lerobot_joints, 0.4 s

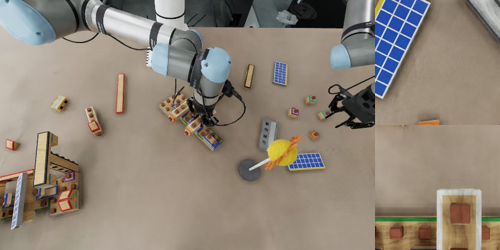R joints 30 -21 58 -89 111 -62, 498 103 93, 0 0 -100, 78 63 0, 32. L joints -68 -98 -95 -99 -131 32, 543 598 151, -1 0 -100, -89 -46 1, 43. Camera 800 5 697, -43 7 -90, 6 100 5
{"right_j1.pos": 29.9, "right_j2.pos": -20.8, "right_j3.pos": 58.5, "right_j4.pos": -88.6, "right_j5.pos": 110.9, "right_j6.pos": -61.9, "right_grip.pos": 37, "left_j1.pos": -67.9, "left_j2.pos": -97.8, "left_j3.pos": -94.8, "left_j4.pos": -99.5, "left_j5.pos": -130.8, "left_j6.pos": 31.9, "left_grip.pos": 49}

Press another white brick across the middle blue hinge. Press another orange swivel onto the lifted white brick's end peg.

{"right_j1.pos": 29.9, "right_j2.pos": -20.8, "right_j3.pos": 57.9, "right_j4.pos": -88.2, "right_j5.pos": 110.9, "right_j6.pos": -61.9, "right_grip.pos": 0, "left_j1.pos": -68.0, "left_j2.pos": -97.9, "left_j3.pos": -94.8, "left_j4.pos": -99.4, "left_j5.pos": -130.7, "left_j6.pos": 31.9, "left_grip.pos": 49}
